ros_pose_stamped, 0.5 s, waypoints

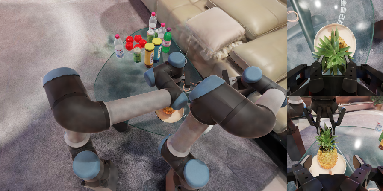R 449 -302 238, 0 91 -41, 100 0 0, 85. L 422 -148 218, 1 -7 -100, -100 0 -1, 39. Camera -144 -14 1081, 53 3 -85, 7 -100 1
right_pose: {position: {x: 0.4491, y: -0.3020, z: 0.2380}, orientation: {x: -0.592, y: -0.594, z: -0.386, w: 0.384}}
right_gripper: {position: 0.0847}
left_pose: {position: {x: 0.4225, y: -0.1480, z: 0.2180}, orientation: {x: 0.708, y: -0.705, z: 0.030, w: 0.020}}
left_gripper: {position: 0.0388}

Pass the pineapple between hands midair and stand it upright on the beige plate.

right_pose: {position: {x: 0.4487, y: -0.3039, z: 0.2372}, orientation: {x: -0.592, y: -0.595, z: -0.384, w: 0.385}}
right_gripper: {position: 0.0846}
left_pose: {position: {x: 0.4218, y: -0.1480, z: 0.2140}, orientation: {x: 0.708, y: -0.705, z: 0.028, w: 0.018}}
left_gripper: {position: 0.0000}
